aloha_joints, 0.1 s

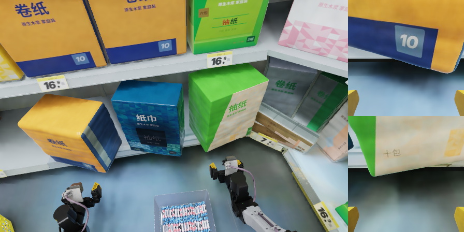R joints 19 95 47 32 6 2, 460 -167 38, 93 22 -28, 23 -97 0, 94. L joints 40 59 22 22 26 6, 300 470 58, 95 23 -23, 23 -97 1, 94. Camera 1 -20 936, 64 10 -76, 8 -99 -6
[0.705, 1.025, 0.389, 0.376, 0.462, 0.105, 1.00, 0.338, 1.658, 0.814, 0.562, 0.099, 0.028, 1.00]

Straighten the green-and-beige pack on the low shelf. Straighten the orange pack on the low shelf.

[0.697, 1.020, 0.386, 0.384, 0.458, 0.098, 1.00, 0.342, 1.667, 0.857, 0.573, 0.114, 0.021, 1.00]
